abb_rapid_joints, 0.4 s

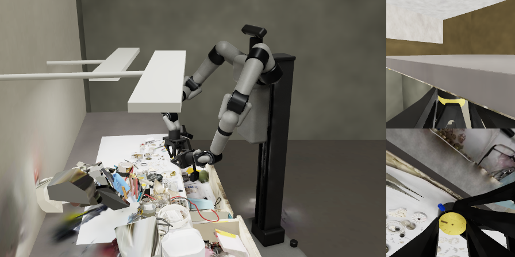R joints -31 29 -49 -99 -74 -65 -63, 385 -23 28, 7 11 -99, -42 91 7, 29. L joints -52 24 -116 -69 -118 43 -5, 380 -8 12, 47 -80 -36, 86 51 0, 32. Camera 914 1700 828, -32 -88 -34, -94 34 0
T_ROB_R: MoveAbsJ [-31.4,28.9,-48.8,-98.7,-73.8,-65.4,-62.5], vmax, fine, tool0;
T_ROB_R: g_MoveTo 28.9;
T_ROB_L: MoveAbsJ [-52.3,24.4,-116.0,-68.8,-118.3,43.2,-5.3], vmax, fine, tool0;
T_ROB_L: g_MoveTo 32.2;

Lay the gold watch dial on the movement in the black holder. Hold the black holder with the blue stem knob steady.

T_ROB_R: MoveAbsJ [-31.3,28.9,-48.7,-98.7,-73.8,-65.5,-62.5], vmax, fine, tool0;
T_ROB_R: g_MoveTo 46.5;
T_ROB_L: g_MoveTo 50.4;
